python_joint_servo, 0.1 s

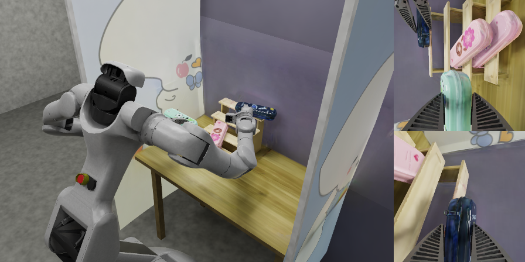R joints -7 -18 -54 -62 -47 -1 12, 818 51 260, 81 49 -33, 28 18 94, 46. L joints 67 61 29 -130 42 45 -5, 564 251 215, 93 -6 -35, -35 3 -93, 47. Base. Camera -564 -754 1215, 64 52 -56, 63 -77 0
right.servo_j([-0.116, -0.307, -0.934, -1.085, -0.823, -0.022, 0.215])
right.gripper.move(0.046)
left.servo_j([1.172, 1.056, 0.502, -2.277, 0.735, 0.780, -0.085])
left.gripper.move(0.047)
base.move(0.000, 0.000, 0.000)

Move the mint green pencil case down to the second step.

right.servo_j([-0.115, -0.306, -0.935, -1.081, -0.823, -0.021, 0.209])
right.gripper.move(0.060)
left.gripper.move(0.036)
